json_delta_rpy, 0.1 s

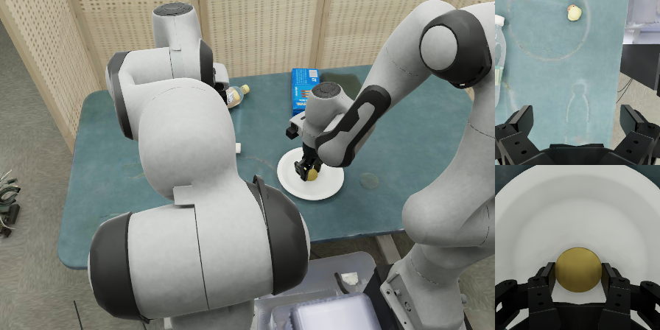R 388 -77 20, -1 0 -100, 49 -87 -1, 45. L 323 253 305, -4 -1 -100, -100 -2 4, 85. Camera -332 233 1033, 61 -10 -79, -16 -99 0

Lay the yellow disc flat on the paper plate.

{"right": {"grip": 0.06}}
